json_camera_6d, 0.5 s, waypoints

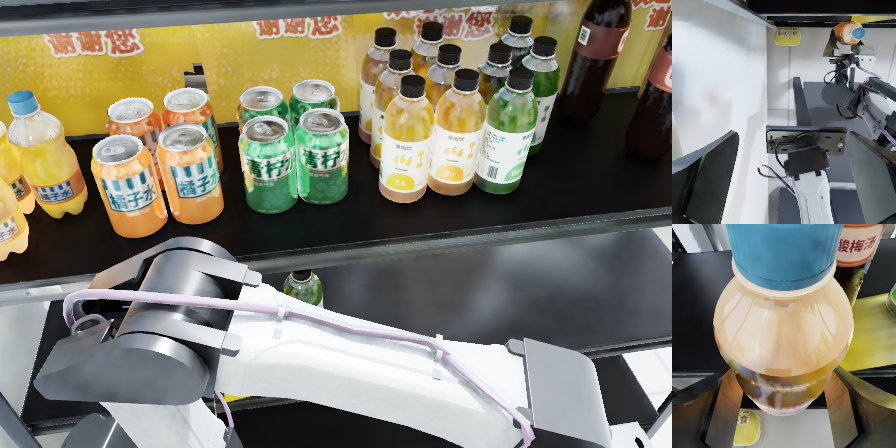R -213 209 747, -15 -52 84, 99 -3 16, 61. L -359 -79 338, -9 34 94, 98 -12 13, 87. Camera 486, 0 -73 -69
{"right": {"position": [-0.213, 0.209, 0.747], "rotation": [0.055, -0.851, -0.522, 0.987, -0.033, 0.157], "gripper": 0.061}, "left": {"position": [-0.359, -0.079, 0.338], "rotation": [-0.159, -0.934, 0.321, 0.984, -0.121, 0.134], "gripper": 0.087}}

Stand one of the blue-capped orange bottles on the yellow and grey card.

{"right": {"position": [-0.137, 0.216, 0.801], "rotation": [0.005, -0.850, -0.527, 1.000, 0.003, 0.004], "gripper": 0.020}, "left": {"position": [-0.359, -0.079, 0.338], "rotation": [-0.159, -0.934, 0.321, 0.984, -0.121, 0.134], "gripper": 0.087}}
